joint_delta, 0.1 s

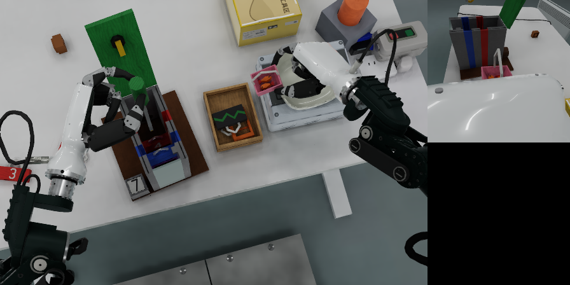R joints 43 -35 29 63 -73 -2 3, 519 -227 198, 17 86 -48, 99 -14 9, 42, tips -27 118 161, -31 181 177, -33 125 126, -53 131 115, -72 137 105. L joints -40 24 -49 -106 61 25 29, 471 16 402, 20 -97 12, 98 20 6, 20, tips 29 121 194, 31 178 204, 39 130 153, 60 135 147, 81 139 140. Camera 155 -14 1118, 28 -7 -96, -25 -97 0

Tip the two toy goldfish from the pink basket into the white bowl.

R504472500470493515526480 L500500500500500500500480t500500500i500500500
